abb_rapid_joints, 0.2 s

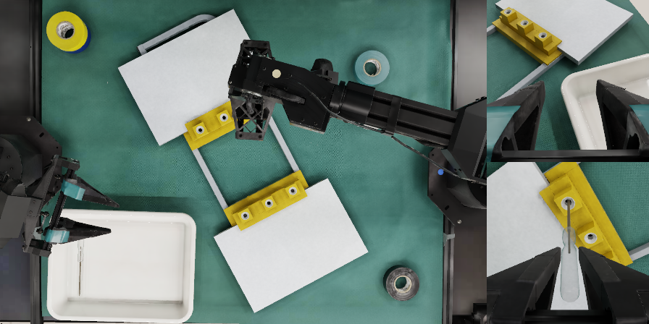R joints -16 26 -18 0 80 167, 130 0 156, 0 2 -100, -100 5 0, 9. L joints -16 -62 77 -15 7 16, -75 230 196, -28 -88 -37, -95 31 -1, 40. Camera 33 20 884, -2 -2 -100, 2 -100 2
T_ROB_R: MoveAbsJ [-16.2,26.2,-18.4,0.3,80.3,166.9], vmax, fine, tool0;
T_ROB_R: g_MoveTo 9.5;
T_ROB_L: MoveAbsJ [-15.9,-61.6,76.7,-15.3,7.0,16.5], vmax, fine, tool0;
T_ROB_L: g_MoveTo 39.5;

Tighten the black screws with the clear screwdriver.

T_ROB_R: MoveAbsJ [-16.2,26.0,-19.8,0.3,81.9,166.8], vmax, fine, tool0;
T_ROB_R: g_MoveTo 0.0;
T_ROB_L: g_MoveTo 40.3;
